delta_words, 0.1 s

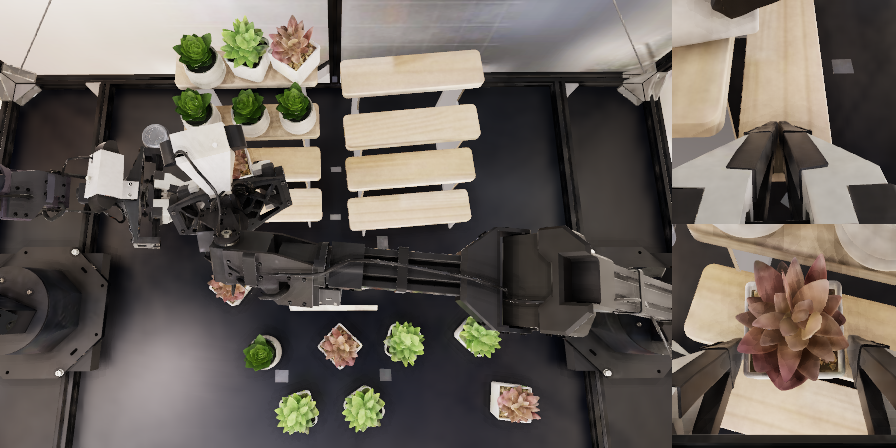R -148 582 201, -19 71 67, 96 0 27, 57. L -209 647 175, 92 38 3, 3 1 -100, 0. Camera 713, 0 98 21, 100 0 0

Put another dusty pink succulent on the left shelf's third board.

R up 22 near 11 ccw 1 open 1 L left 2 down 8 near 6 tipnear 1 tipleft 2
